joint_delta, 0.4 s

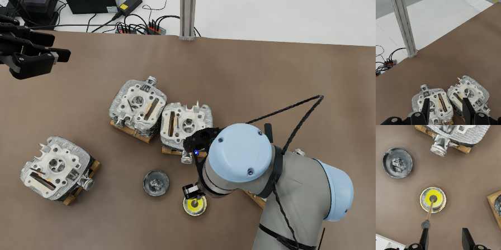R joints 26 -50 122 -118 106 51, 305 -97 236, 0 0 -100, 37 -93 0, 43. L joints -57 -119 -136 -95 -113 -27, 480 194 520, 53 -47 -71, -68 -74 -1, 44. Camera 210 -29 846, 40 -1 -92, 4 -100 3

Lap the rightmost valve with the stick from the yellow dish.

R479538487478486446501 L500500500500500500499
